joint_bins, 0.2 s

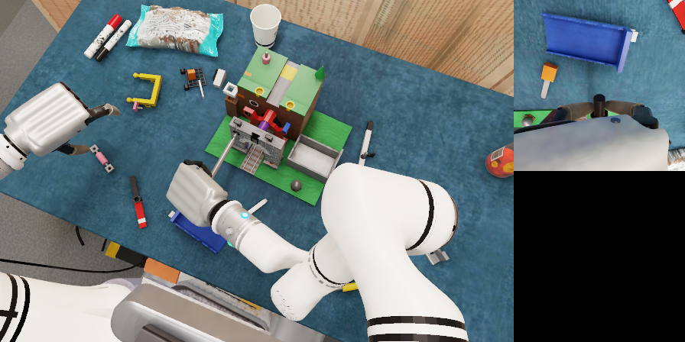R joints 98 -109 -15 -96 -47 72 -58, 240 119 97, 27 3 -96, 7 100 5, 13, tips -4 78 123, -2 116 129, -9 86 77, -27 86 72, -46 90 69. L joints 7 -61 -13 -100 118 71 21, 259 326 186, 34 -16 -93, 84 -39 37, 83, tips -3 48 135, -2 147 144, 10 86 85, 28 87 81, 46 93 78. Camera 132 -46 767, 28 11 -95, 39 -92 0

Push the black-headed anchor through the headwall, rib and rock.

128 130 128 131 127 125 132 0 128 128 128 128 128 128 128 128 128 128 128 128 128 128 128 128 128 128 128 128 128 128 239 128 128 128 128 128 128 128 128 128 128 128 128 128 128 128
